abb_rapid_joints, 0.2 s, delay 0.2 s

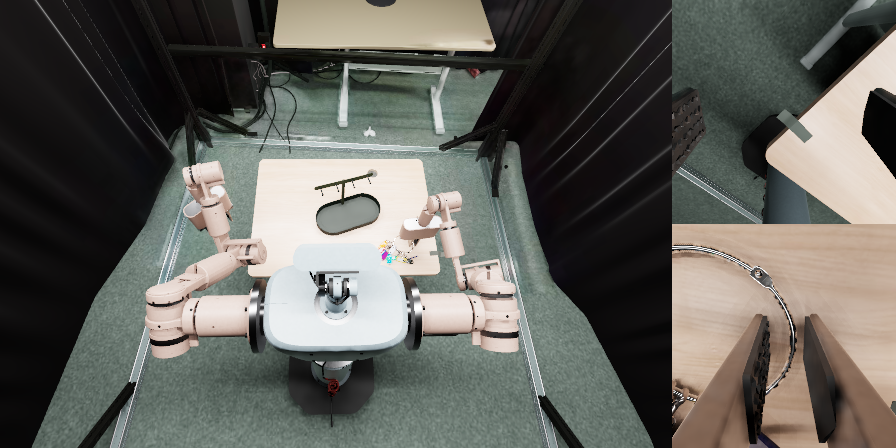R joints -67 73 79 -92 21 110 6, 426 -348 12, 1 0 -100, 10 -100 0, 17. L joints -128 -106 84 -105 24 138 -29, 426 425 183, 2 0 -100, 69 -73 2, 82. Camera -191 16 1357, 47 -2 -88, -2 -100 2
T_ROB_R: MoveAbsJ [-67.2,72.8,79.5,-91.7,21.3,110.4,5.9], vmax, fine, tool0;
T_ROB_R: g_MoveTo 16.6;
T_ROB_L: MoveAbsJ [-128.0,-105.8,84.5,-104.6,24.3,138.5,-29.5], vmax, fine, tool0;
T_ROB_L: g_MoveTo 81.7;

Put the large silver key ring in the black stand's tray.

T_ROB_R: MoveAbsJ [-67.3,72.8,79.5,-91.8,21.5,110.3,5.9], vmax, fine, tool0;
T_ROB_R: g_MoveTo 6.2;
